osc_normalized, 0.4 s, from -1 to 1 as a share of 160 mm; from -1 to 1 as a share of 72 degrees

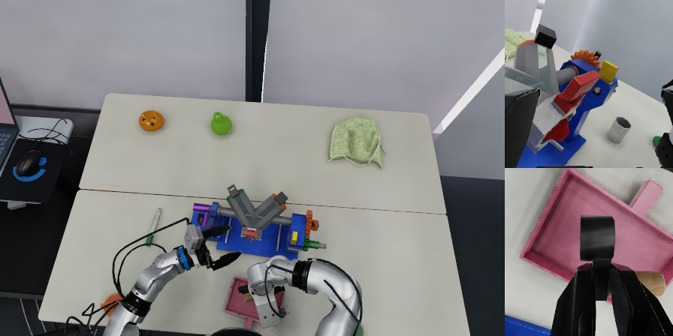R 190 -36 85, -15 -3 -99, -32 95 2, 11. L 305 46 211, 42 -91 3, -85 -38 36, 81. Camera 39 -18 1109, 47 3 -88, 6 -100 0

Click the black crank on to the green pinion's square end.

[-0.039, 0.345, 0.569, 0.252, 0.172, -0.139, 1.00, 0.000, 0.000, 0.000, 0.000, 0.000, 0.000, -1.00]
